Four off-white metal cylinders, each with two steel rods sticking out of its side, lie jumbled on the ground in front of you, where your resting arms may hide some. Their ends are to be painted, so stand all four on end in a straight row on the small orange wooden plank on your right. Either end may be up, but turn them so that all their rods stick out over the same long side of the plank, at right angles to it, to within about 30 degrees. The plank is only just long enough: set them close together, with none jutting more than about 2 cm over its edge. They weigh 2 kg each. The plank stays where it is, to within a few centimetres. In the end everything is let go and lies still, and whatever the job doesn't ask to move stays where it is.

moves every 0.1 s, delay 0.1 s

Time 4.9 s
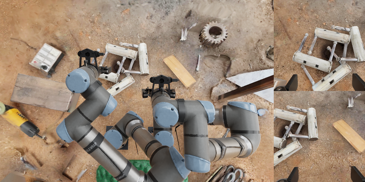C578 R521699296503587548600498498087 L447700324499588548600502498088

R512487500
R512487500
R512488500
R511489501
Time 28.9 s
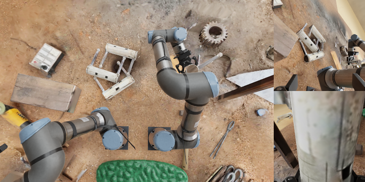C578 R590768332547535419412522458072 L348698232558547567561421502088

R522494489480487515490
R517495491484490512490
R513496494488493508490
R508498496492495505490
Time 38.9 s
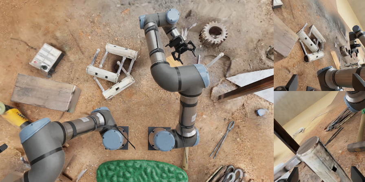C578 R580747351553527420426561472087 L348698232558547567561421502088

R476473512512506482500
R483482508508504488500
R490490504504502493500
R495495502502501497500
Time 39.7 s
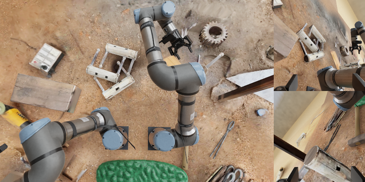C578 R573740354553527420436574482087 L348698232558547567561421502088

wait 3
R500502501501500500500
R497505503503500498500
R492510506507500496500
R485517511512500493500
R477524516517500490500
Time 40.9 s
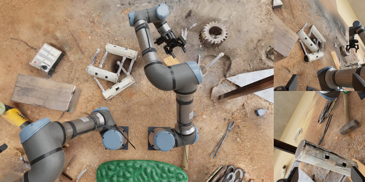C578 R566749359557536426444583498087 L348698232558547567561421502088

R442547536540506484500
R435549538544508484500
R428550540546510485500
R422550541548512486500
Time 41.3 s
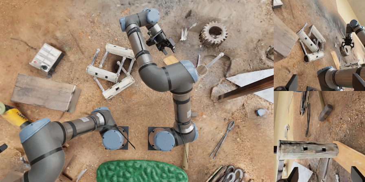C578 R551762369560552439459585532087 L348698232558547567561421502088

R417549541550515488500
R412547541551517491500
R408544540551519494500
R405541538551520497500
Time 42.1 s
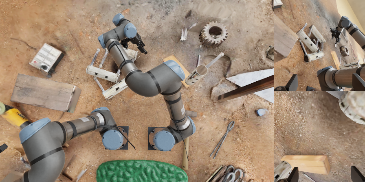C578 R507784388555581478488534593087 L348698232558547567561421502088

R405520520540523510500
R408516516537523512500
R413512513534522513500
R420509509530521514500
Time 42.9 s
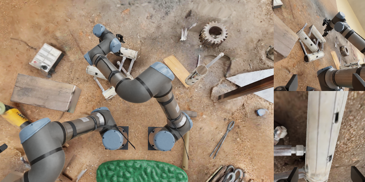C578 R467791395537593510521481596087 L348698232558547567561421502088

R470499501510508507500
R481498500506505505500
R489498500504503503500
R495498500502502501500
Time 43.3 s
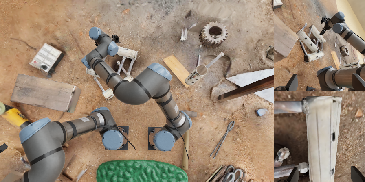C578 R460791395532593515528475593087 L348698232558547567561421502088

R497498500
R499498500
R500498500
R500498500
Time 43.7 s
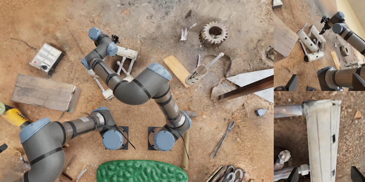C578 R460791395532593515529475592087 L348698232558547567561421502088

hold
hold
hold
hold
hold
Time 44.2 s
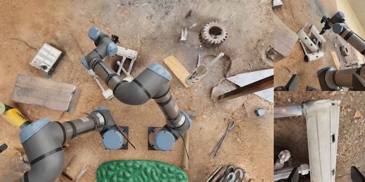C578 R460791395532593516529474592087 L348698232558547567561421502088

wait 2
R502506501
R503512502
R505517503
R507522503
R508525503
R509526503
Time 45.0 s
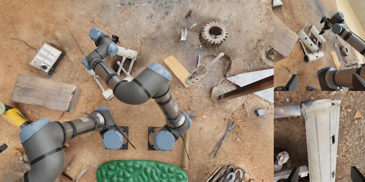C578 R461794396532593516529474592087 L348698232558547567561421502088

R509527503
R509526503
R508521503
R507520502
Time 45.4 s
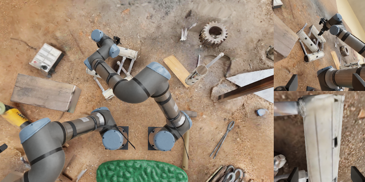C578 R462799396532593516529474592087 L348698232558547567561421502088

R507519502
R507519502
R507519502
R506518502
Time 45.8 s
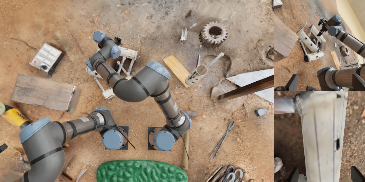C578 R464803397532593516529474592087 L348698232558547567561421502088

R506517502
R505514501
R505513501
R505512501
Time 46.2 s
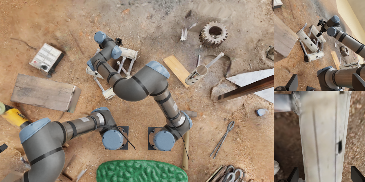C578 R465806398532593516529474592087 L348698232558547567561421502088

R505512501
R504512501
R504511501
R504511500
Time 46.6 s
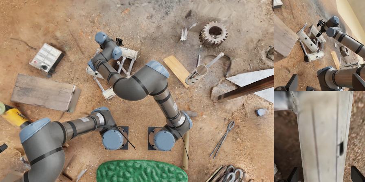C578 R465808398532593516529474592087 L348698232558547567561421502088

R504510500
R504509500
R504509500
R503508500
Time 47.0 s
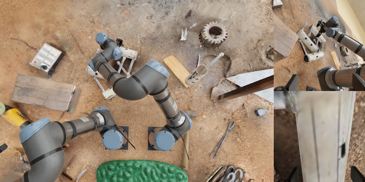C578 R466809398532593516529474592087 L348698232558547567561421502088

R503508500
R503508500
R503508500
R503508500
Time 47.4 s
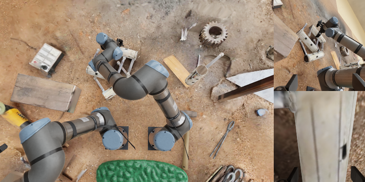C578 R466810398532593516529474592087 L348698232558547567561421502088

R503507500
R503507500
R503507500
R503508500
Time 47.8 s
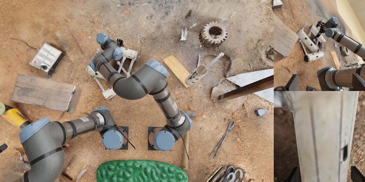C578 R466811399532593516529474592087 L348698232558547567561421502088

R503507500
R503506499
R502505499
R502504499
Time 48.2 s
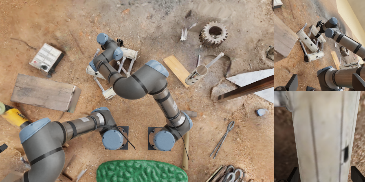C578 R467812399532593516529474592087 L348698232558547567561421502088

R502504499
R502504499
R502504499
R501503500
hold
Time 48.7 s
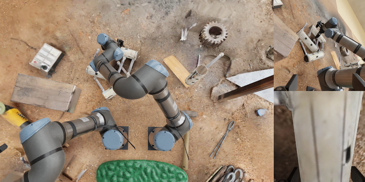C578 R467813399532593516529474592087 L348698232558547567561421502088

hold
hold
hold
hold
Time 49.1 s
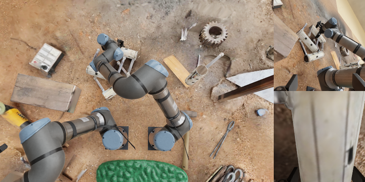C578 R467813399532593516529474592087 L348698232558547567561421502088

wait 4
R500499499500499500460
R500500499500499500460
R500500499500499500460
hold
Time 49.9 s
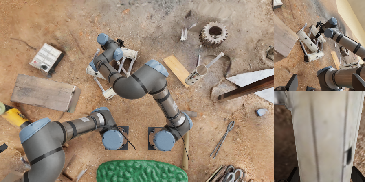C578 R467813399532593516529475592078 L348698232558547567561421502088

R500499500500500501460
R500499500500500501460
R500499500500500500460
R500499500500500500460
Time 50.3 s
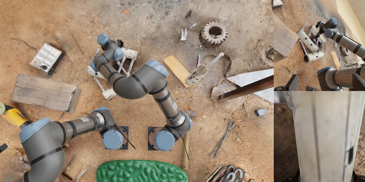C578 R467813398532593516529475592072 L348698232558547567561421502088

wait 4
R499492502
R498485503
R495472506
R492459509
R491451511498496500490
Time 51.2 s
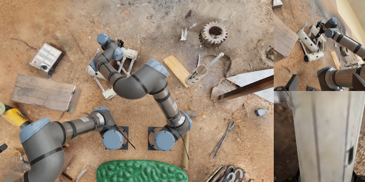C578 R467810399532593515528475593072 L348698232558547567561421502088

R492449510495491499490
R495453507491484498490
R499458505488479497490
R503462503486476496490
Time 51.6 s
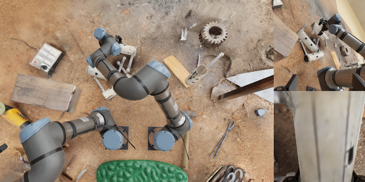C578 R465800400533594513520480596072 L348698232558547567561421502088

R506464501485474496490
R509464499484473497490
R512464497484472497490
R515462495483472498490
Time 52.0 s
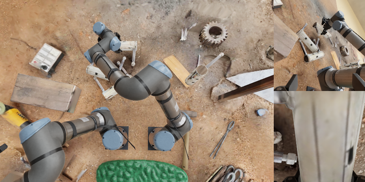C578 R467792400533594508497493600072 L348698232558547567561421502088

R518461494483472498490
R521460492483472498490
R523459491483472499490
R526458489483472499490
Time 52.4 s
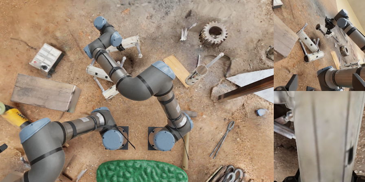C578 R471784398534594502474508596072 L348698232558547567561421502088

R528456487483472500490
R530456486484473500490
R531457486485475501490
R523467490489481501490
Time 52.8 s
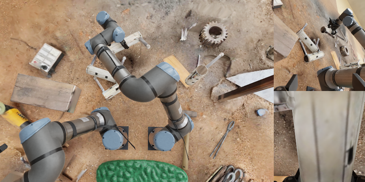C578 R478774394535594496452521585072 L348698232558547567561421502088

R516476494493488501490
R509485497496493501490
R504490499499497500490
R502493500
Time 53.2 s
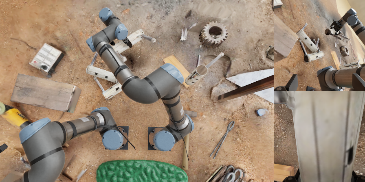C578 R482770393535594494444526579072 L348698232558547567561421502088

R501495501
R500496501
R500497501
R499498501
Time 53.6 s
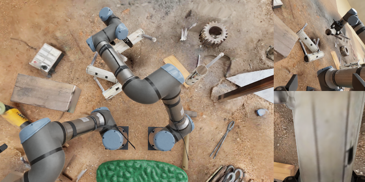C578 R482768393535593494443526578072 L348698232558547567561421502088

hold
hold
hold
hold
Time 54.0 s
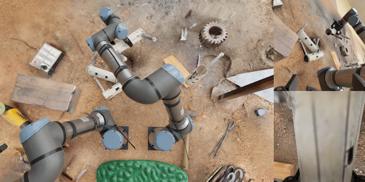C578 R482768393535594494444526578072 L348698232558547567561421502088

hold
R503502499499499500490
R510504499496498499490
R521506498493496498490
R535509496488494497490
R549511494483491497490
R562513490478488496490
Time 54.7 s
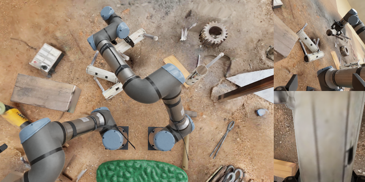C578 R488769392537592490441532574072 L348698232558547567561421502088

R575513486473486497490
R585513482469484498490
R593512477465483500490
R599511471461483502490
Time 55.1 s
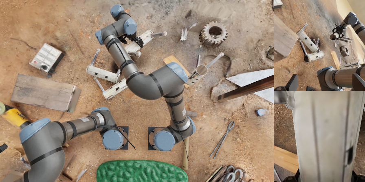C578 R506772389541587474434548558072 L348698232558547567561421502088

R603508466458483505490
R605505461455483508490
R606501456454484512490
R604497452453485516490
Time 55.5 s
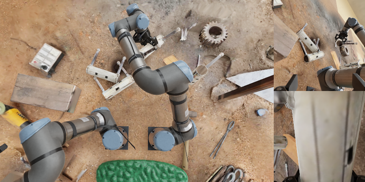C578 R527773382543578454426560532072 L348698232558547567561421502088

R600493449453487520490
R596490447453489523490
R590487446455492526490
R583484447457494528490
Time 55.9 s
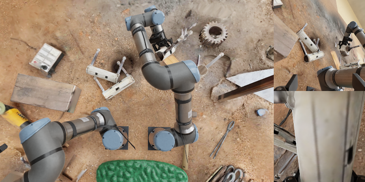C578 R554771369538560429414551497072 L348698232558547567561421502088

R576482448460496529490
R568481451463498528490
R559481455467500527490
R551482460472501525490
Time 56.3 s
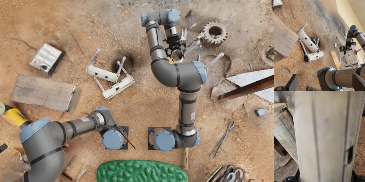C578 R570767358530544416406530482072 L348698232558547567561421502088

R542484466476502522490
R533487473481502519490
R524490480486502514490
R515494487491501509490
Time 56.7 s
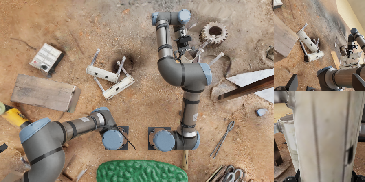C578 R582763349522530407402505479072 L348698232558547567561421502088

R508497492494501505490
R504499495496500503490
R502500497
R501500497
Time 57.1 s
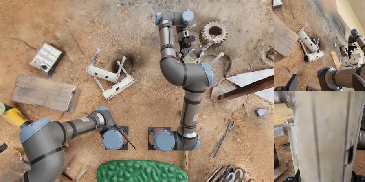C578 R584762348520528406402501479072 L348698232558547567561421502088

R501500498
hold
hold
hold
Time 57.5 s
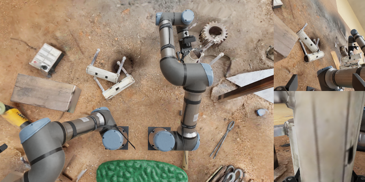C578 R584762347520526406402499479072 L348698232558547567561421502088

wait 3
R501505498
R502510496
R504514495
R504513495
R504513495
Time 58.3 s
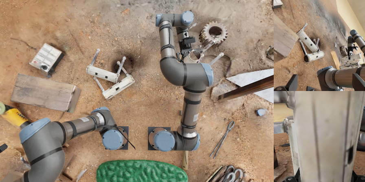C578 R585764346520526405402499479072 L348698232558547567561421502088

R503512496
R503512496
R503511496
R503510497
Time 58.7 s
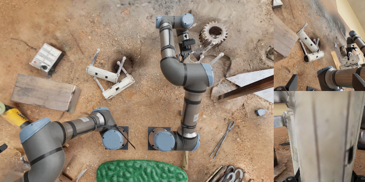C578 R585768345520526405402499479072 L348698232558547567561421502088

R503508497
R502507498
R502507498
R501507499
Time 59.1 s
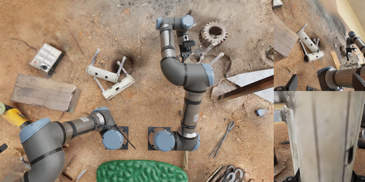C578 R586770344520526405402499479072 L348698232558547567561421502088

R501507499
R501507499
R501507499
R501506499
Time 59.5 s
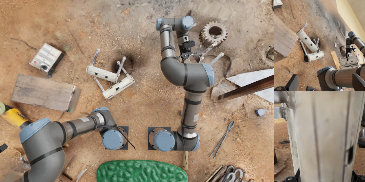C578 R586772344520526406402500479072 L348698232558547567561421502088

R501506499
R501505500
R501504500
R501504500
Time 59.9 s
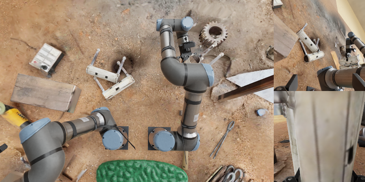C578 R586773344520526406402500479072 L348698232558547567561421502088

R500504500
R500504500
R500504500
R500505500
